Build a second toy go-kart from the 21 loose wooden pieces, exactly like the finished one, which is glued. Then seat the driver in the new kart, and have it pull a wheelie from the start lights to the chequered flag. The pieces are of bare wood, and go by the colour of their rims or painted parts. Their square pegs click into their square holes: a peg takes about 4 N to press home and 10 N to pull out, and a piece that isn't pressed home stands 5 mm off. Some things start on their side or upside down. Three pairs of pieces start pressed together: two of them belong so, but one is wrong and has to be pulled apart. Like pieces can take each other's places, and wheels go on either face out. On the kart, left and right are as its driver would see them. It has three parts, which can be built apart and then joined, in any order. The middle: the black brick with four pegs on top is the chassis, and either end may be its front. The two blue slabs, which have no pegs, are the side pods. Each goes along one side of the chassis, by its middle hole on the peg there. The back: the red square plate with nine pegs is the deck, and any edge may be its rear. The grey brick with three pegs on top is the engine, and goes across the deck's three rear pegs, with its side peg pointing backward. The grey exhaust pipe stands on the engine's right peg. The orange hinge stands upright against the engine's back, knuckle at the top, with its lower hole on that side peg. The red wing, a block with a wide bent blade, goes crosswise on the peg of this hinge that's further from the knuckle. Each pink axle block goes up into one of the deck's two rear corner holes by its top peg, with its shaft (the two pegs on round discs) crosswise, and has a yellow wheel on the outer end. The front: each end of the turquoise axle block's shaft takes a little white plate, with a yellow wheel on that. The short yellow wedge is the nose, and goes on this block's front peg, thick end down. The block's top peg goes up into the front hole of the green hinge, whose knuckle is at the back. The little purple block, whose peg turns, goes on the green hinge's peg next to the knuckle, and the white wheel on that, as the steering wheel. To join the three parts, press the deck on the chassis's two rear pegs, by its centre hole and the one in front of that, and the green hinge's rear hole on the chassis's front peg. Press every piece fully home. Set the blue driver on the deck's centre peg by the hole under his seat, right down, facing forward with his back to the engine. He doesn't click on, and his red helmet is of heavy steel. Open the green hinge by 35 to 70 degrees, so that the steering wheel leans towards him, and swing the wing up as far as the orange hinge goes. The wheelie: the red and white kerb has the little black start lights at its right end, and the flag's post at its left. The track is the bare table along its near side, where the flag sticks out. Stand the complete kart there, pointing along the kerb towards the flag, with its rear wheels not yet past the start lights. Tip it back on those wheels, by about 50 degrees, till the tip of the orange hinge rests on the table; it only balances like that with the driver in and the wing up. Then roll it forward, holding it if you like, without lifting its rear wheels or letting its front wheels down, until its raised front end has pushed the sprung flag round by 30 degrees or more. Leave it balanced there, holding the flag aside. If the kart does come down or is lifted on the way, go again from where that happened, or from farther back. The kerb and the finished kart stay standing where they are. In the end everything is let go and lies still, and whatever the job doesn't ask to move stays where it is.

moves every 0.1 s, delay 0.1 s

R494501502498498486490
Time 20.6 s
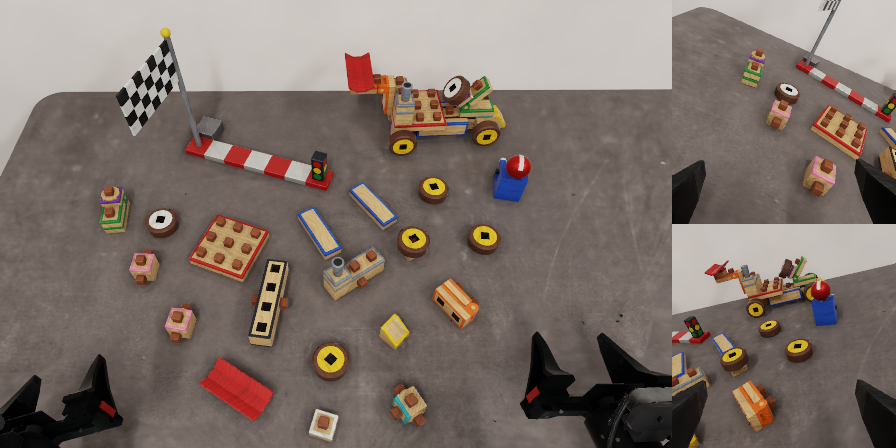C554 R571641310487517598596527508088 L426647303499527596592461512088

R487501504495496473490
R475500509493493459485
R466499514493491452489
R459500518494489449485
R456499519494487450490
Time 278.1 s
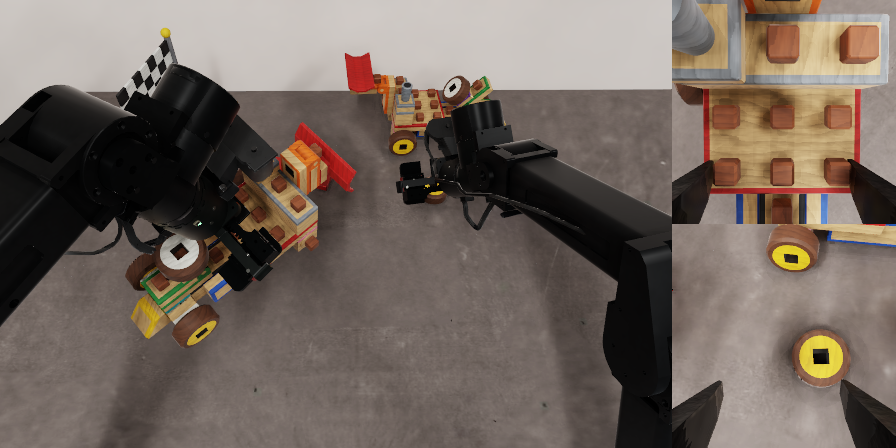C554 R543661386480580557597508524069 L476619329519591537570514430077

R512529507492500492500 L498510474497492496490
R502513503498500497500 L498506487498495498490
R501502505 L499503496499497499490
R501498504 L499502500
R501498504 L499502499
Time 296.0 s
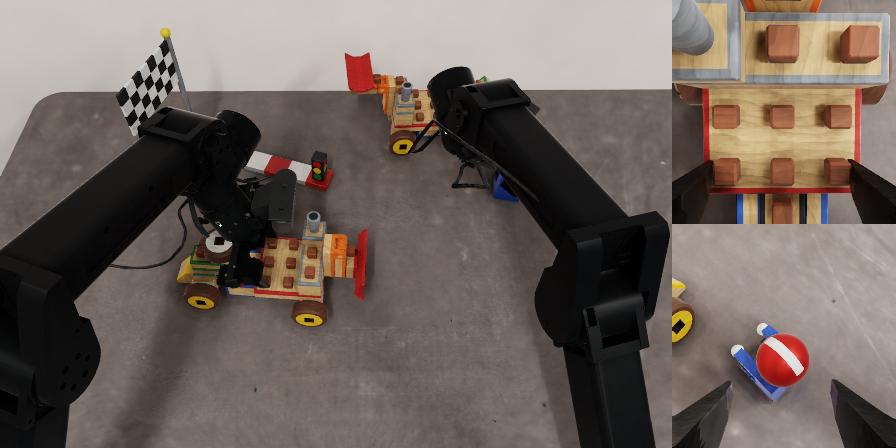C554 R574653388559571539556500417058 L479660347531595497493499400077

hold
L500503500
L500506499
L500506500
L500506499
L500506499
L500506499
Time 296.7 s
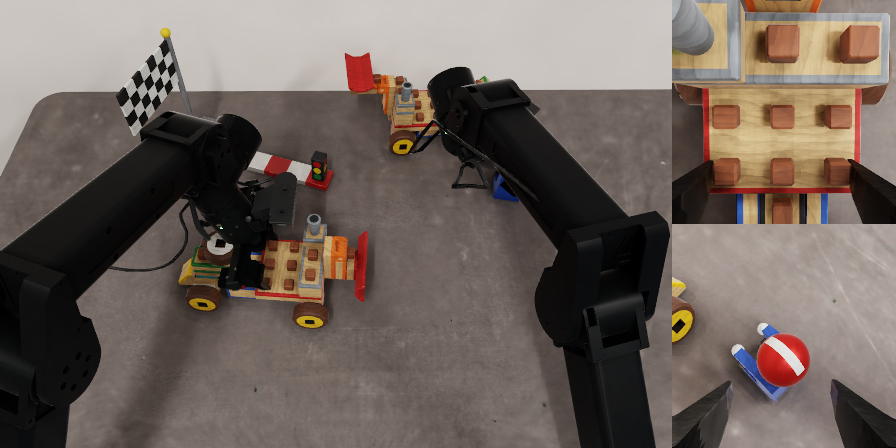C554 R574653388559571539556500417058 L479662347531595496493499400077

L500503500
hold
hold
hold
L499502499
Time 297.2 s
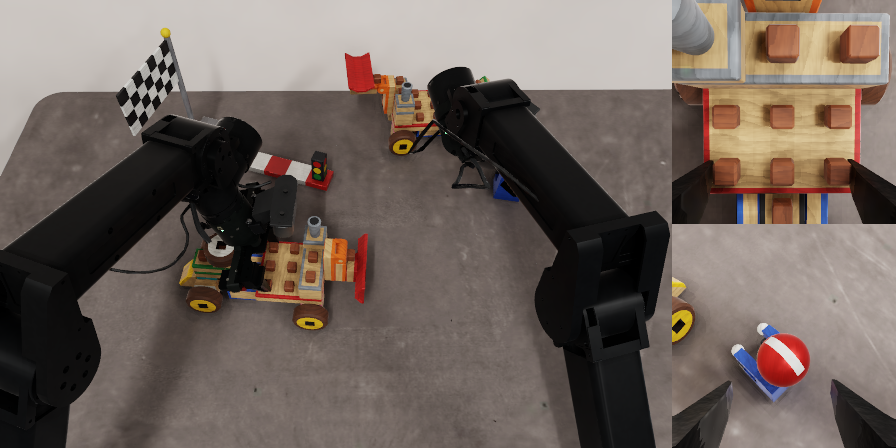C554 R574653388559571539556500417058 L479662347531595497493499400077

hold
hold
hold
hold
L499500499500500501514
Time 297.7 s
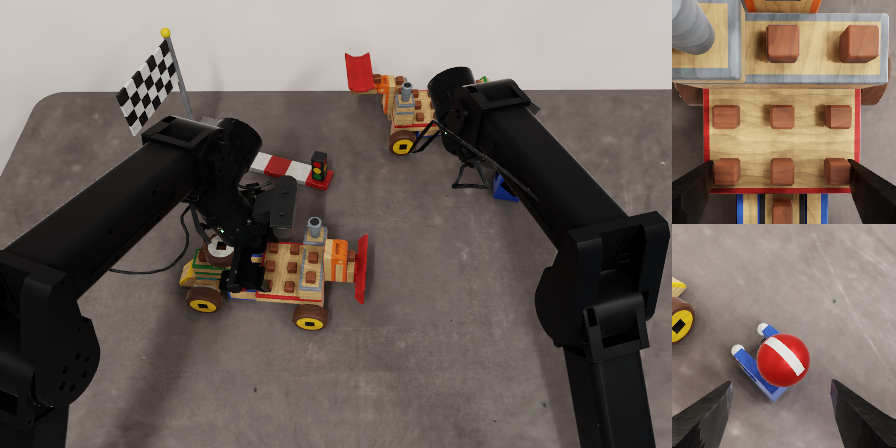C554 R574653388559571539556500417058 L479663347531595497493499400077

L499500499500500501511
L499501500500500501508
L497504500
L497504500
L497504500
L498503500
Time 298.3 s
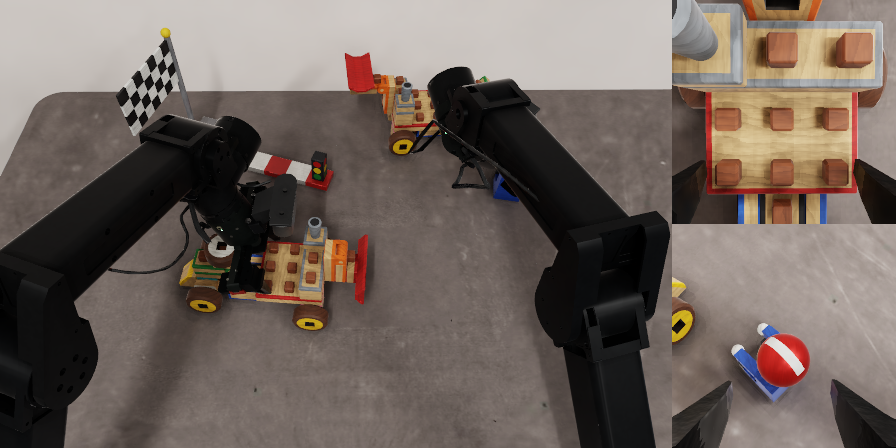C554 R574653388559571539556500417058 L480662347532595497493500400086

L499503500
hold
L497493500
L495485500
L493477501
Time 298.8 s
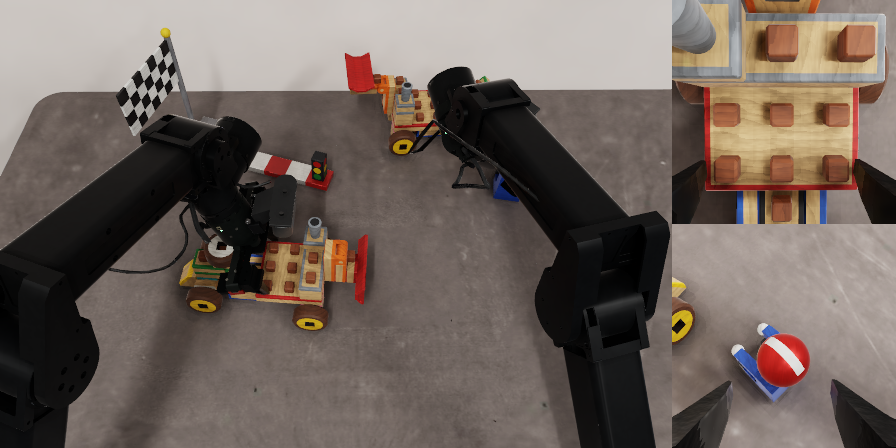C554 R574653388559571539556500417058 L479661347531595497493499400086

L491472502
L490469501501493502500
L490468500500486504500
L496477499501468505500
L502486498503453506500
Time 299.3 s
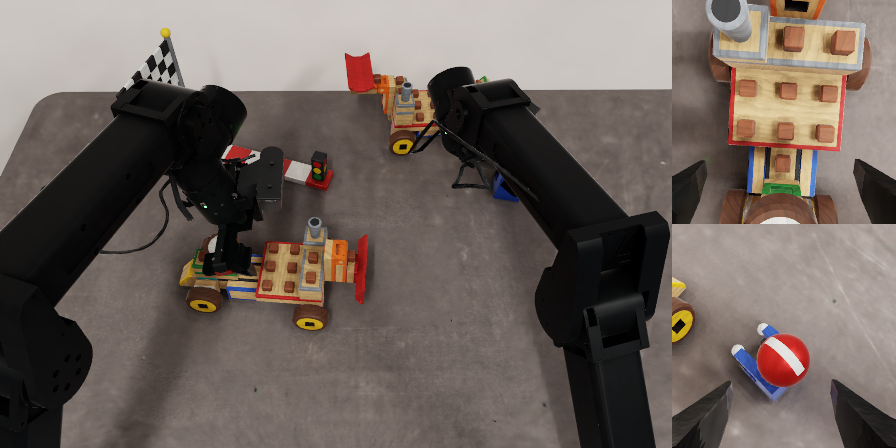C554 R574653388559571539556500417058 L475649347527596501505500400086

L507495499506444502471
L508499500509442498471
L506502502512441493460
L507503502514442489467
L506508502515444484480
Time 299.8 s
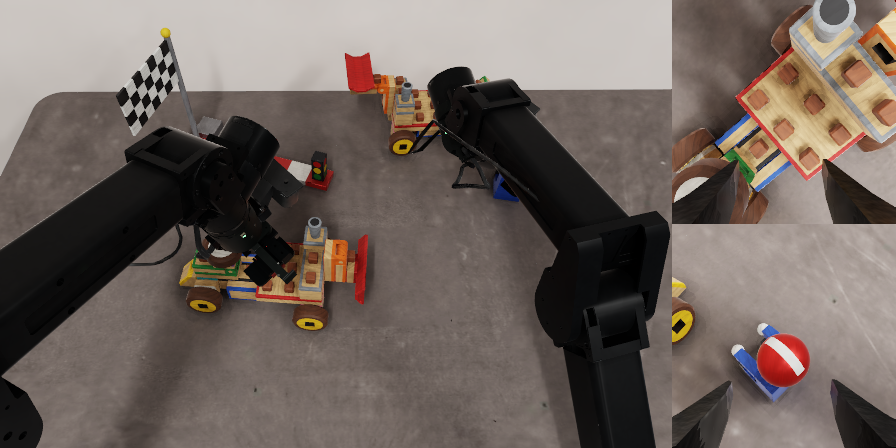C554 R574653388559571539556500417058 L478650343512596527577509436041

L505511503517445480495
L504511508513462485500
L503509512509480491500
L501503511506491496500
L500500507504496498500
